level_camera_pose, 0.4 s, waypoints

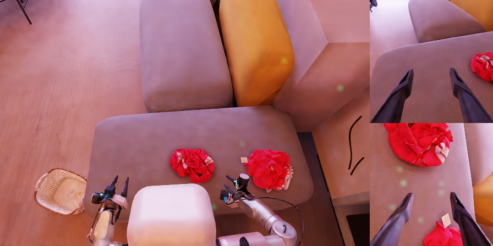R 182 1008 204, -45 59 67, 15 -69 70, 42. L -258 903 191, 15 24 96, 99 0 -15, 42. Camera 1120, 0 90 44, 100 0 0
R545752301455559567515431570042 L435726298515524596599500485042

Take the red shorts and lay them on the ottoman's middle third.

R546752301455559567516431571043 L435726298515524596599500485043
